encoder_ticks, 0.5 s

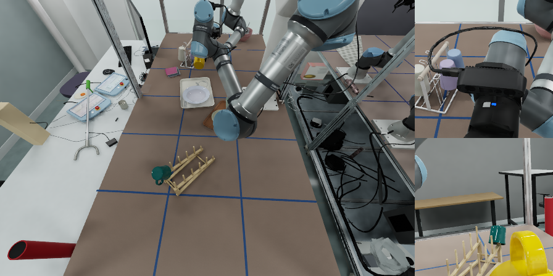R joints 33 -58 90 1 107 24, 433 16 341, 19 96 -21, 98 -21 -7, 9. L joints -53 -128 -113 -129 -142 -8, 415 36 483, -2 -77 -64, -100 2 0, 88. Camera 377 1048 914, 2 -57 -82, -100 -3 -1
2428,1385,3076,2062,3260,2317,9,1446,587,758,579,435,1961,88

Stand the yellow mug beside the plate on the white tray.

2449,1430,3084,1664,3274,2349,0,1446,587,758,579,435,1961,88
